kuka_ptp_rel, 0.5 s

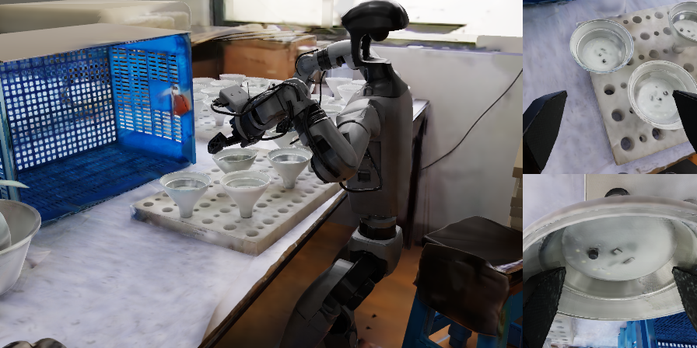R joints -107 -69 121 22 -50 -52 6, 334 -252 118, 30 -1 -95, -4 100 -3, 78. L joints 17 80 70 -23 -67 84 -40, 232 274 243, 73 -34 -60, -38 -92 5, 82. Camera -302 1205 590, 41 -84 -36, -90 -44 0

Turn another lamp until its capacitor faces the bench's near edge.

R: PTP_REL {A1 0.56, A2 0.35, A3 0.60, A4 -9.74, A5 40.33, A6 31.12, A7 38.80}
R: GRIP(81.6)
